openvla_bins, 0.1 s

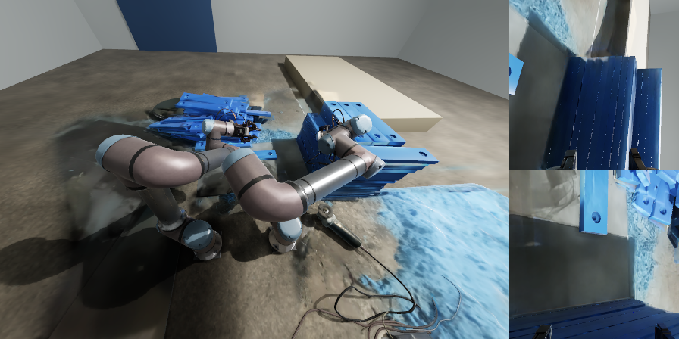R 372 -159 844, -10 4 99, -6 -100 3, 87. L 16 -223 879, 83 -3 55, 37 -71 -60, 48. Camera 893, 4 -64 -77

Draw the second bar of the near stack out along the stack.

136 128 122 135 129 130 254 134 126 123 130 135 130 140
